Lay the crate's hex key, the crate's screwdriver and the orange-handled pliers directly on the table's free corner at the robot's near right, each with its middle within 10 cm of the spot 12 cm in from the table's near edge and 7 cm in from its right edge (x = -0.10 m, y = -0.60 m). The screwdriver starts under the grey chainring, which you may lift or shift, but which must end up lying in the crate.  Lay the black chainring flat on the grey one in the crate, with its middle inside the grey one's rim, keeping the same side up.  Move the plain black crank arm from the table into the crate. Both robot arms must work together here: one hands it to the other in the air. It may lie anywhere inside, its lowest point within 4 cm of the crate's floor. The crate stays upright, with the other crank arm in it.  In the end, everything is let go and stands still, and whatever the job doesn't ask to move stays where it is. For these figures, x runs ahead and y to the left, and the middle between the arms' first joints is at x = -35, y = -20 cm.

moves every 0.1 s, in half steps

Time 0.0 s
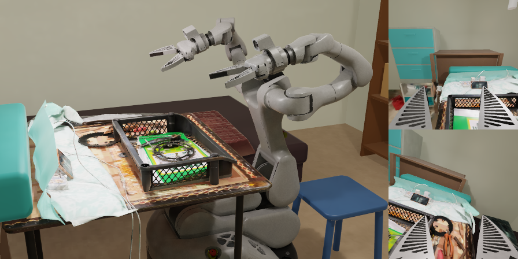C520 R456600736412532465455468583119e542608834 L518590613410525465464501593119e651597696

Re500502500
R497496497499498502500e500506500
R494494493497496503500e497512501
R492490493497494503500e497520501
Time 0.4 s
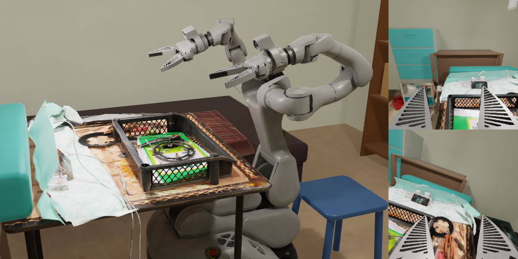C520 R455600735413531463454469583119e542610835 L518590613410525465464501593119e651597696

R491484490496492505500e495524502
R487484489495490507500e495532502
R488482487495486509500e493538502
R488478485495486509500e489542500
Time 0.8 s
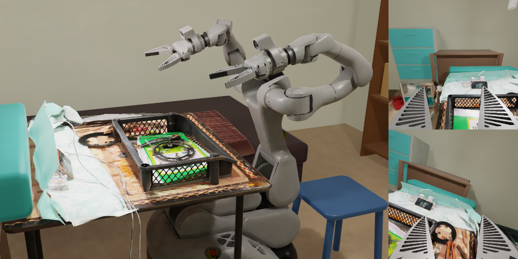C520 R452598733415527455448469580119e541616835 L518590613410525465464501593119e651597696

R488476485494486511500e485542499
R485482482496484511500e482546498
R487480483498482512500e478546496
R487484483500482511500e475544493
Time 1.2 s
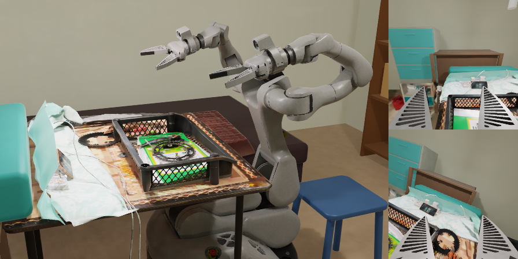C520 R449597729419522445441468574119e537625834 L518590613410525465464501593119e651597696

R487488483501482509500e471542492
R485496482503480510500e466544488
R483500481505480510500e462544486
R485500482507482509500e459536485
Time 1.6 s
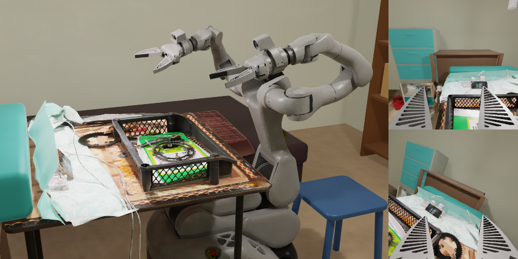C520 R445600725427521435433463564119e530634832 L518590613410525465464501593119e651597696

R485506482508482507500e456530482
R485512482511482506500e454528481
R484514486513484505500e454522479
R481518487514486503500e453516478
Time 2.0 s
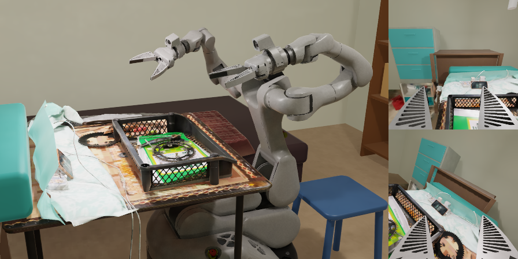C520 R441607721435527429426457551119e521639828 L518590613410525465464501593119e651597696

R481522489514486503500e453514478
R481520493516488502500e455512477
R482520498517490500500e455504477
R481518499517490500500e457500478
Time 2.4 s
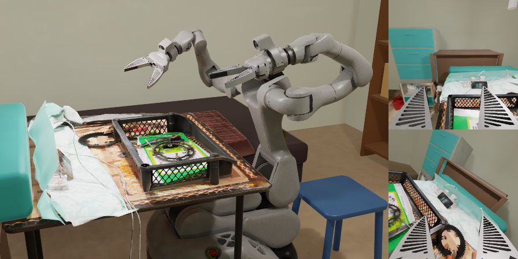C520 R436615720443537427421453539119e512641824 L518590613410525465464501593119e651597696

R482518504515492499500e461500479
R480516508515494499500e465496481
R481514510515496499500e466492483
R485512512514498497500e468488484
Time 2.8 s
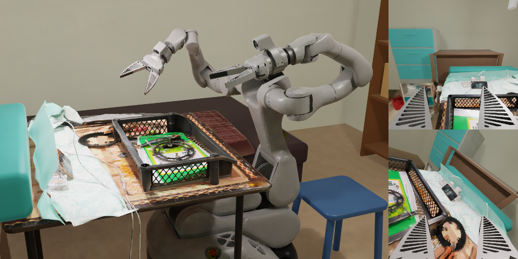C520 R433622721447548430417452529119e505641820 L518590613410525465464501593119e651597696

R486508514514500497500e471486485
R486504516511500498500e475486487
R488500515510500497500e480488491
R491502514508502496500e482488491
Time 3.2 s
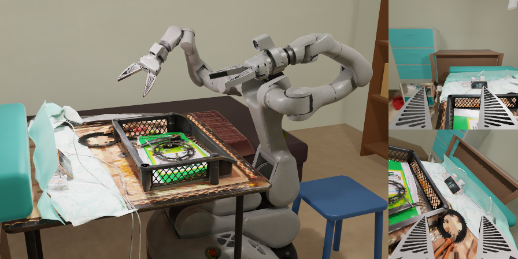C520 R430626723450556434415453525119e500639817 L518590613410525465464501593119e651597696

R491498514507502498500e486488493
R494498511506502500500e489492494
R495498509e492492497
R498498506503500499500e496496499
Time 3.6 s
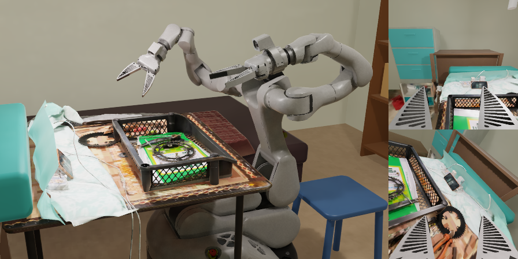C520 R429627725450559437415453524119e499638816 L518590613410525465464501593119e651597696

Re498496499
R497494501
R497496501
hold
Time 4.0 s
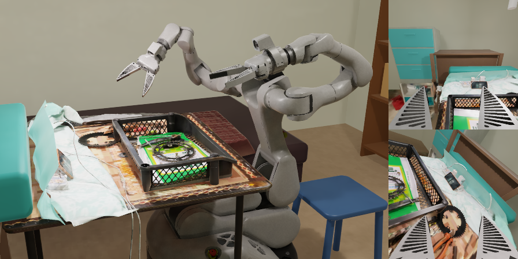C520 R429626726450559437415453523119e498637816 L518590613410525465464501593119e651597696

hold
R498498499e500502500
R496496494501498503500e498502499
R491492490502494505500e495502496
R486488486502492507500e493500495
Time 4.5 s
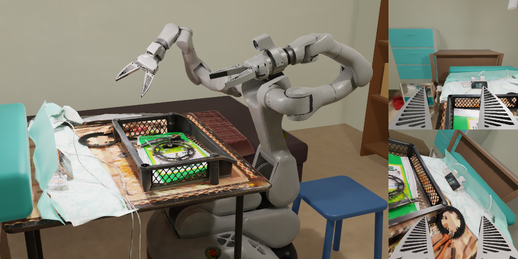C520 R428626724451559436415451520119e497637816 L518590613410525465464501593119e651597696

R484484479503490510500e491500495
R482484474504486512500e489498494
R476476472505484515500e488496491
R472476471505484515500e484494490
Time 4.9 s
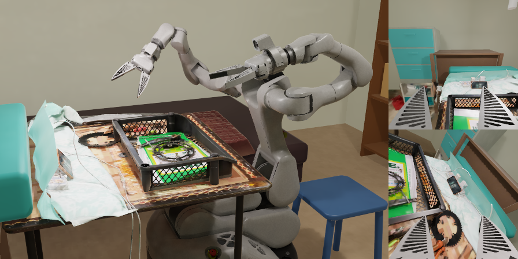C520 R424625718453558433417445510119e495637814 L518590613410525465464501593119e651597696

R473470469506482519500e484490490
R474472467508480520500e484490490
R472476466509478521500e483488489
R474472467509476522500e483484489
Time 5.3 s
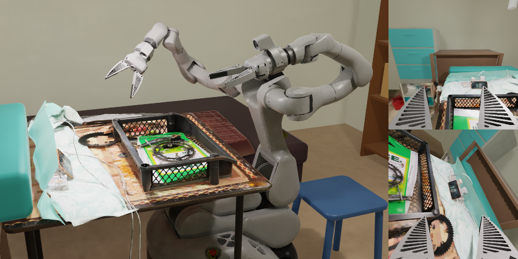C520 R419622711457557430424435494119e492635812 L518590613410525465464501593119e651597696

R476476468511476523500e484482490
R475482469513476524500e484480490
R477480475513476524500e484478490
R478484479513474524500e486478493
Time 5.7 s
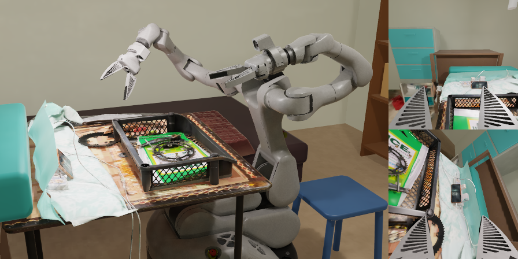C520 R414623705462559428436427474119e489632810 L518590613410525465464501593119e651597696

R480490484514474524500e488476493
R483494489516474525500e491476495
R487500495517474523500e493474495
R489504502517474523500e494474498
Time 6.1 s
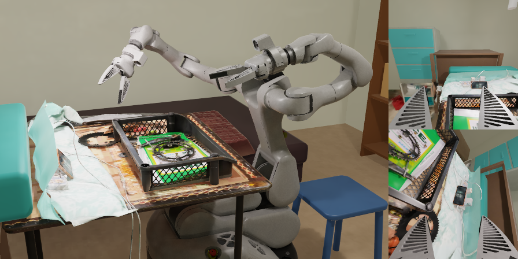C520 R412627702467563429454424454119e487628809 L518590613410525465464501593119e651597696

R490508509517476523500e498476499
R494514515518476521500e500476500
R496520522518476520500e500476500
R496520528519476518500e501476503
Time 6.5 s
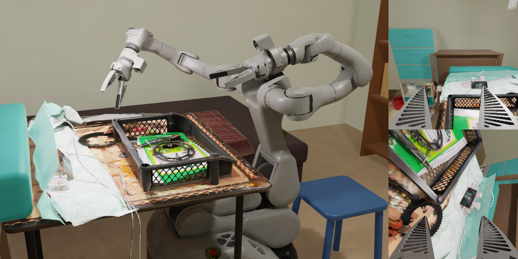C520 R411635706472569433472427437119e487624809 L518590613410525465464501593119e651597696

R500524534519478518500e503476503
R503520537517478517500e505478504
R506526543517480513500e507480505
R505524544515482512500e507480505
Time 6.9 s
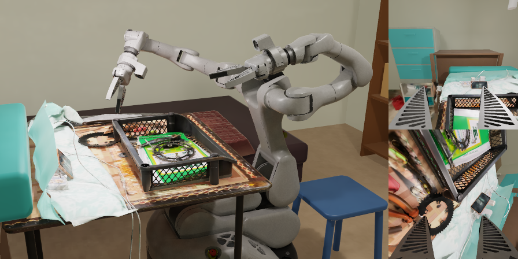C520 R412644714476575439489435425119e488621810 L518590613410525465464501593119e651597696

R507524545516482510500e507482505
R507522545514482509500e505484504
R508520541514484509500e505486504
R510518538512488507500e507488505
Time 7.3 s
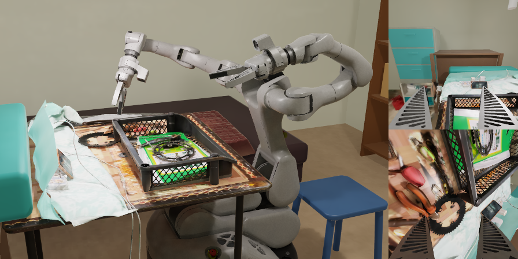C520 R415651723479580444501443418119e490618811 L518590613410525465464501593119e651597696

R509516533509490503500e505490504
R506512530507492505500e505492504
R502508522505494504500e503494503
R501502513e502496501
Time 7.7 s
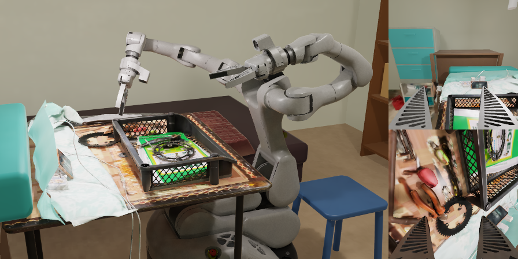C520 R416654728481582446506447416119e491617812 L518590613410525465464501593119e651597696

R500500506e498498499
hold
hold
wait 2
R499500497502498501500e497496497
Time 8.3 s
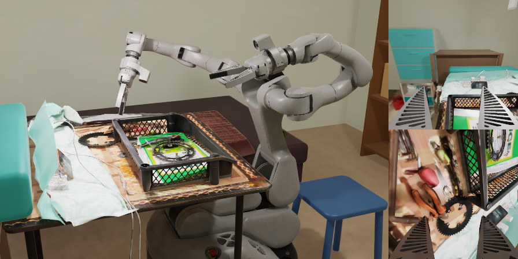C520 R416653728481582447506447416119e491617812 L518590613410525465464501593119e651597696

R498504493504496506500e499490497
R496506488508492512500e503484499
R496500482512488519500e504476500
R495498479514484524500e506468500
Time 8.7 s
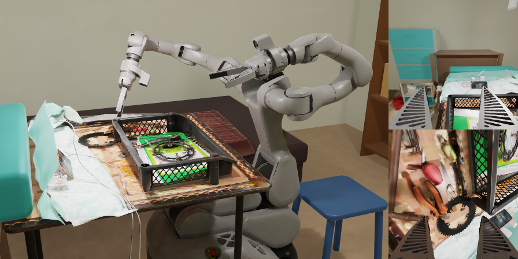C520 R415657727476584452516454413119e492614812 L518590613410525465464501593119e651597696

R496496482516482527500e511464504
R500492487517478530500e517458506
R503492492519476530500e523456508
R504490501519474530500e526456512
